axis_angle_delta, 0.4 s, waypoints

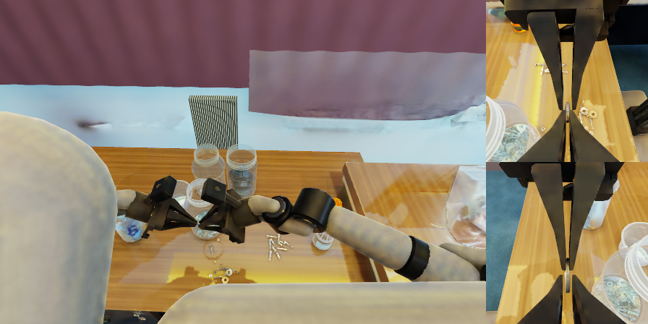R 346 146 185, 4 86 -51, 100 -5 -1, 8. L 347 174 190, -5 -87 -50, -100 6 -1, 3. Base. Camera 64 58 672, 70 0 -71, -1 -100 0

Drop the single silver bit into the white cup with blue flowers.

right position: -0.1 0.0 0.3; rotation: -0.71 0.36 0.60 0.3; gripper: 2.6
left rotation: 0.90 0.32 0.29 0.4; gripper: 0.0
base: -0.1 0.1 -0.1
